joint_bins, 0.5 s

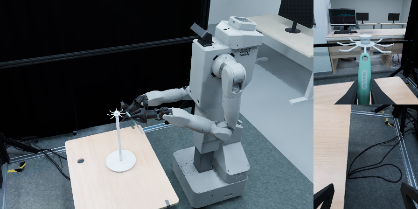R joints 5 -9 -1 96 -1 -40 0, 605 -299 92, 78 -9 -61, 0 -99 14, 89. L joints -2 5 -14 -117 5 22 -8, 614 104 381, 99 -14 2, -14 -99 1, 17. Torso joints -345. Base. Camera 923 1507 1447, -26 -78 -56, -95 32 0

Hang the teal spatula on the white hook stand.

128 128 128 128 128 128 128 253 130 127 128 132 128 125 128 0 128 128 128 128
